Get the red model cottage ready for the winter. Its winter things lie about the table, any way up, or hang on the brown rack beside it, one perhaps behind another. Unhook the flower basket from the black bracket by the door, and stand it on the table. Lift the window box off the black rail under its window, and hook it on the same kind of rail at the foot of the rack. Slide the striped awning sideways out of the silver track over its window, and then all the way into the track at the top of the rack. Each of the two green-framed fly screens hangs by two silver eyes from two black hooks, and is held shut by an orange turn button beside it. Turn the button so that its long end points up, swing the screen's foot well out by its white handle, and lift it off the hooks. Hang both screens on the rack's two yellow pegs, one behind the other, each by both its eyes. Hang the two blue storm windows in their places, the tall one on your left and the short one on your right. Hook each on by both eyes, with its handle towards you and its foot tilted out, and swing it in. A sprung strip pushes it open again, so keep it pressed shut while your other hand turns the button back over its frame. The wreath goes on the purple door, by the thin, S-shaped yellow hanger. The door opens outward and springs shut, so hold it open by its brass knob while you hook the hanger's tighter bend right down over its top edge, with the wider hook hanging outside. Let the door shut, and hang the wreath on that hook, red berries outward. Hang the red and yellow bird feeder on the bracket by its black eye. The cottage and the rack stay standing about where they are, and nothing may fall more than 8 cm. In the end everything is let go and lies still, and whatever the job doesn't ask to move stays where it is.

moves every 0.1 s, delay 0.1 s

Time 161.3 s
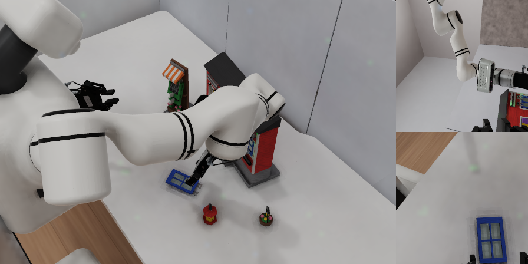C547 R494729429459590514539503592061e509631375 L448686454592469476527594479020e370661467

R499500503
R500500503
R500500503e498499505
R500500503
R502500501
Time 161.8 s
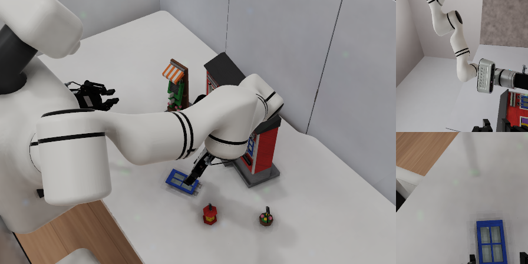C547 R493729430458590514539503592061e509631376 L448686454592469476527594479020e370661467

hold
hold
hold
hold
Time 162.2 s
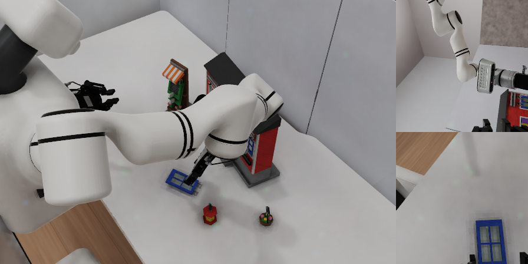C547 R493729430459590514539503592061e509631376 L448686454592469476527594479020e370661467

hold
hold
R494504503
R487508506
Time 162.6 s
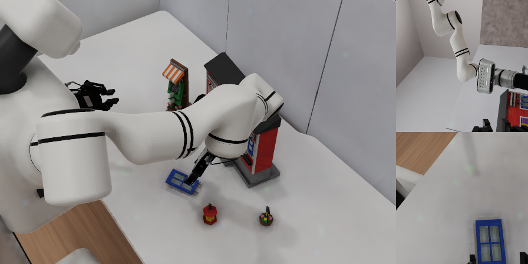C547 R493730430459590515539503592061e509631376 L448686454592469476527594479020e370661467

R476514510
R470517512501499500500
R474515509
R482512504
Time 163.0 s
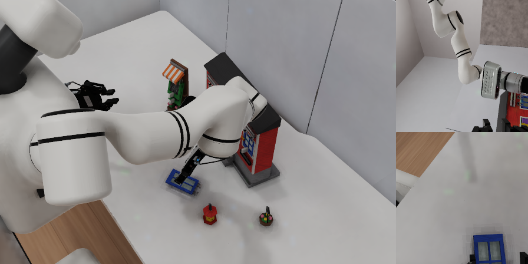C547 R486735435460590516539501592061e506634379 L448686454592469476527594479020e370661467

R489512502
R491513501
R492512501
R492512501
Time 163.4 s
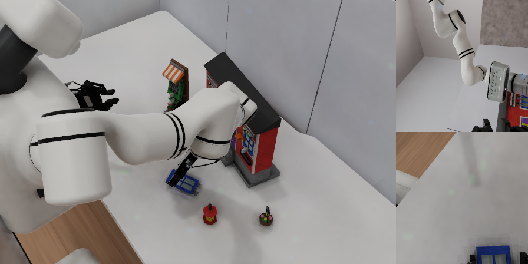C547 R482740436460590516539501592061e502637381 L448686454592469476527594479020e370661467

R493507501500500501495
R494502501500500501495
R497500501500500501495
R497500500500500501495
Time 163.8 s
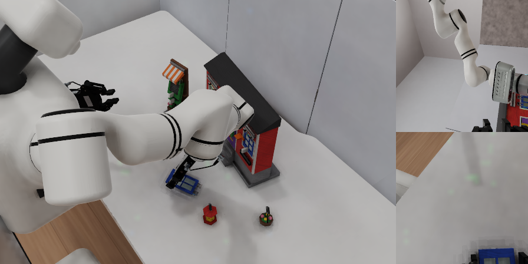C547 R481742436460590516539501592057e500639382 L448686454592469476527594479020e370661467

R496500500500500500495
R496500500500500500495
R501500499500500500495
R502500499500500500495
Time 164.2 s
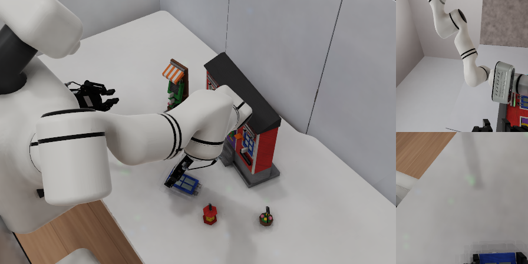C547 R481742436460590516539501592050e500639382 L448686454592469476527594479020e370661467

R499500500500500500495
R498500501500500500495
R500500500500500500495
R500500500500500500495
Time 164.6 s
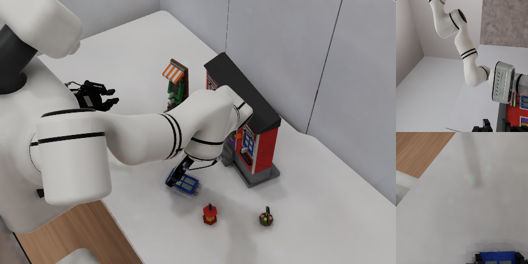C547 R480742436459590516539501592046e500639382 L448686454592469476527594479020e370661467

R500500500500500500495
R500500500500500500495
R500493500500500500508
R500485500
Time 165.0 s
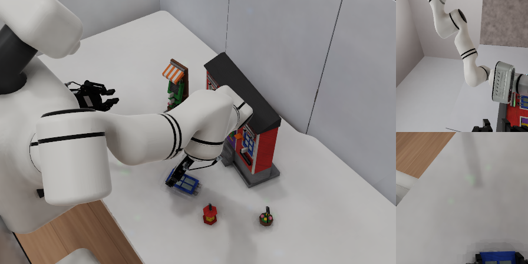C547 R480741436459590516539502592046e501638382 L448686454592469476527594479020e370661467

R500483501499502501500
R498484502498503503500
R491487504497507507500
R488489507495511510500
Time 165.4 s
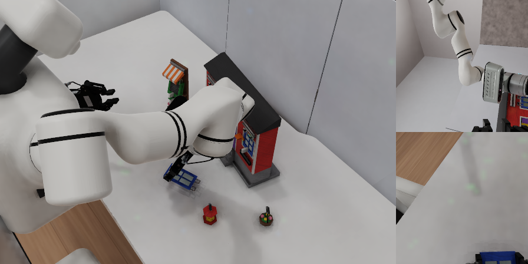C547 R479735436457589515543505590046e503635381 L448686454592469476527594479020e370661467

R486488507494512511500
R484485509493513512500
R487482508494514512500
R490481508494514511500e499498502
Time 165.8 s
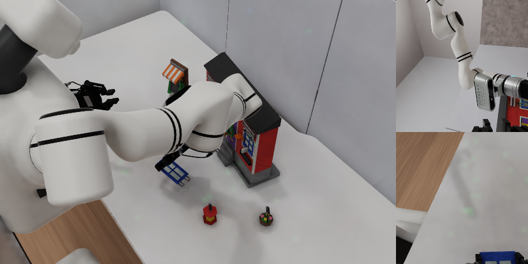C547 R473729440445582517559523578046e500636384 L448686454592469476527594479020e370661467

R493477507494513511500
R497475507494514511500
R498471507495515511500
R501470506495515511500
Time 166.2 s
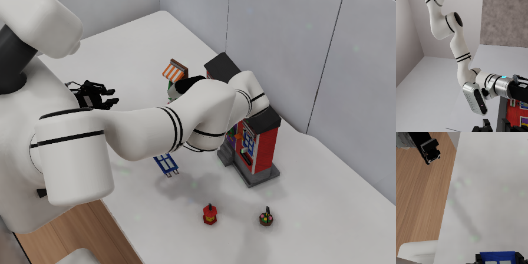C547 R471720442437575522567538564046e502635383 L448686454592469476527594479020e370661467

R503468506496514511500
R503466505496514511500
R504465505496514511500
R505465505496514511500
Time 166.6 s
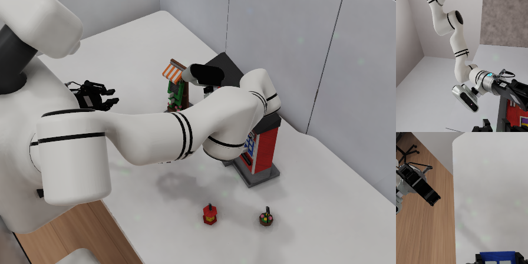C547 R471707444431566530571554545046e509632375 L448686454592469476527594479020e370661467

R505465505496514511500
R504465504497514511500
R503467504497514511500
R502469503496514512500
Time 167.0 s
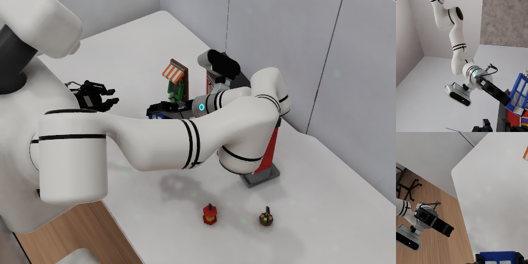C547 R472693447428556541568568526046e515629366 L448686454592469476527594479020e370661467

R499473504495513513500
R497476504495513513500e507492482
R492481504495512513500e506494483
R489488501494511512500
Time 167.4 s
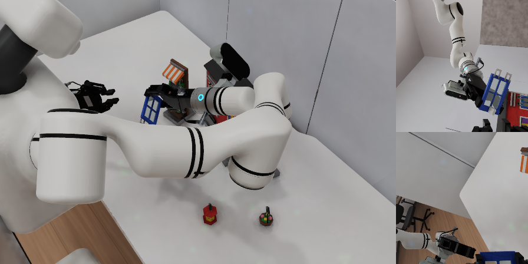C547 R471682449428546552557582508046e518627358 L448686454592469476527594479020e370661467

R483494502493511513500
R479497502492510514500
R479502502493507512500
R482505502495505509500
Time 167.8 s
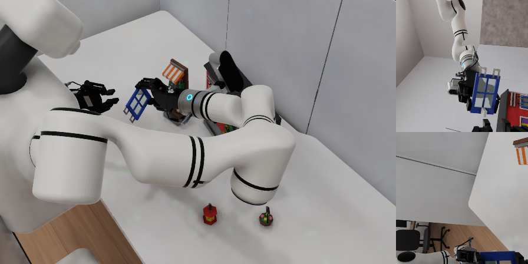C547 R464680450428538558541591491046e518628353 L448686454592469476527594479020e370661467

R484505501496504507500
R486504501497503505500
R490502501498502504500
R492502500499501503500
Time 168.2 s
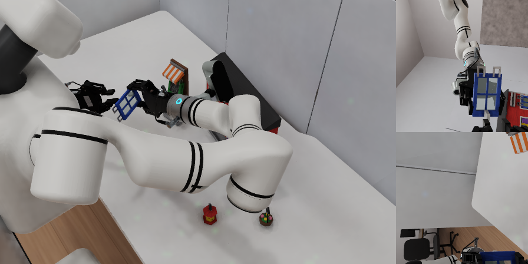C547 R459682451429535560532593484046e517631352 L448686454592469476527594479020e370661467

R492503501499501503500
R491503501498501503500
R491503501498502504500
R492502500498502503500
